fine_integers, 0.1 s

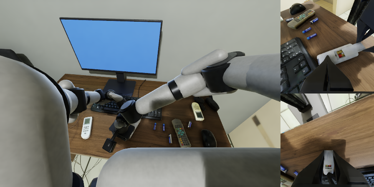R 304 147 34, -5 1 -100, 46 89 -2, 25. L 403 101 32, -55 -56 -61, -69 73 -5, 0. Base. Camera 63 61 597, 70 1 -72, 0 -100 -1
30372,14721,3373,-7259,-29996,77,2499,40287,10136,3160,8154,-21189,4617,0,0,0,0

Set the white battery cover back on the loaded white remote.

30333,14730,3352,-7259,-29996,77,1922,39500,10752,2361,8258,-21101,4310,0,0,0,-7
